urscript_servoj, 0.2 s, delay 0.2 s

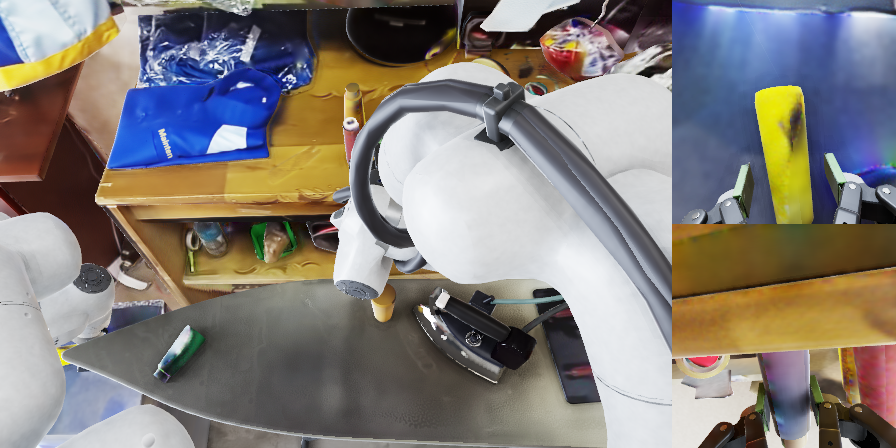R joints 29 46 4 -114 -135 110 -15, 673 -24 66, 98 -17 -12, 17 99 0, 40. L joints 36 84 11 -84 83 165 -149, 367 690 -318, -12 44 -89, 96 27 0, 70. Camera -5 -9 845, 53 9 -84, 5 -100 -8
servoj([0.5065, 0.7973, 0.0707, -1.9931, -2.3608, 1.9142, -0.2591]) # right
rq_move(138) # right
servoj([0.6317, 1.4614, 0.1924, -1.4719, 1.4442, 2.8826, -2.6054]) # left
rq_move(51) # left

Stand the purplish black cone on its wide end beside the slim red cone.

servoj([0.5078, 0.7962, 0.0706, -1.9966, -2.3568, 1.9197, -0.2699]) # right
rq_move(50) # right
rq_move(50) # left
